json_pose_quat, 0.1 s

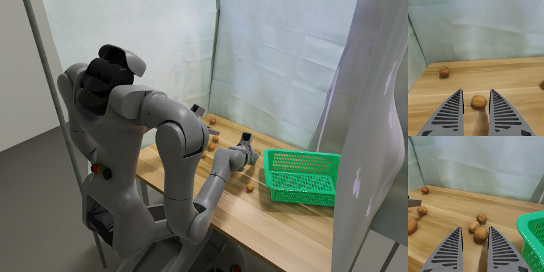R 552 -98 65, 78 30 -55, 35 -94 0, 58. L 589 147 66, 81 -7 -58, -9 -100 0, 58. Camera -465 -681 951, 63 53 -56, 64 -77 0
{"right": {"position": [0.552, -0.098, 0.065], "rotation": [0.086, -0.866, -0.158, -0.467], "gripper": 0.058}, "left": {"position": [0.589, 0.147, 0.066], "rotation": [0.021, 0.887, -0.040, 0.459], "gripper": 0.058}}

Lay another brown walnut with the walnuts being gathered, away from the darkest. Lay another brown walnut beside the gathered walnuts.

{"right": {"position": [0.556, -0.105, 0.066], "rotation": [0.082, -0.865, -0.152, -0.471], "gripper": 0.060}, "left": {"position": [0.586, 0.145, 0.067], "rotation": [0.020, 0.887, -0.040, 0.459], "gripper": 0.060}}
